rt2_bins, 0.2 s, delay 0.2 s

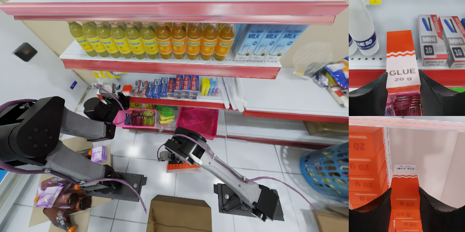R 161 26 91, -5 30 -95, 99 15 -1, 35. L 404 330 486, 99 -3 -16, -2 -100 1, 40. Camera 58 4 976, 45 8 -89, 10 -99 -4

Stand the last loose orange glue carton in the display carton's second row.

0 128 128 128 128 128 128 170 128 127 126 127 130 128 156
